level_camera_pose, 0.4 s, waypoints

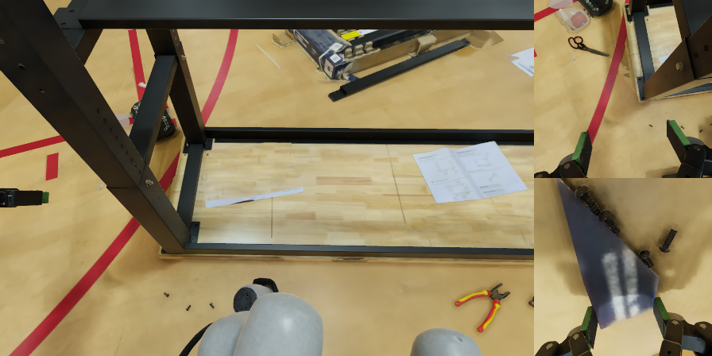R 44 1097 165, 31 94 13, -61 9 79, 68. L -500 530 285, 3 88 48, 100 -1 -4, 88. Camera 1118, -1 85 53, 100 1 0
R511774291531594513439509579068 L375633321503588548600499496088

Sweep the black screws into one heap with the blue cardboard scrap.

R501775294537592512449509586054
